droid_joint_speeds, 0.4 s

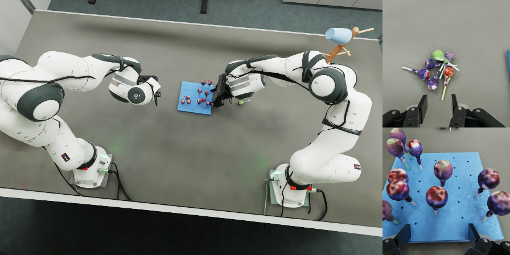R joints -3 42 45 -122 86 174 -142, 430 -83 21, 5 67 -74, 100 -7 1, 84. L joints -46 1 10 -152 78 161 -116, 379 262 92, 49 4 -87, 10 -99 1, 39. Camera -200 -5 1206, 34 2 -94, 9 -100 2

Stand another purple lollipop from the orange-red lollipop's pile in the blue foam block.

[0.00, 0.00, 0.00, 0.00, 0.00, 0.00, 0.00, 0.05, 0.01, 0.25, -0.06, 0.05, 0.60, -0.22, -0.70, 0.55]
